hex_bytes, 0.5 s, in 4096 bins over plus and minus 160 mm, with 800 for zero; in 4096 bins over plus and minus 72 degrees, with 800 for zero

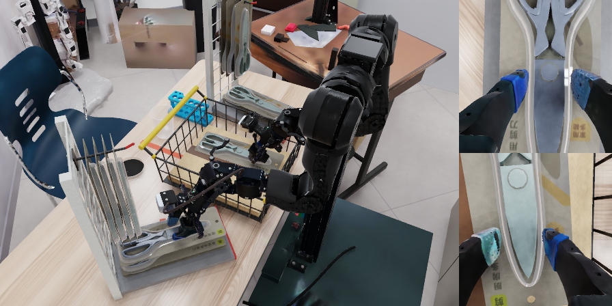R 78 894 855, -38 89 27, 49 -6 87, 37. L -139 873 567, -57 79 -23, -35 3 94, 38. Camera 965, 0 72 69, 100 0 0

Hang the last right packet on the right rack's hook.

96A82859D80B80F7FFD84800800800800800800D84
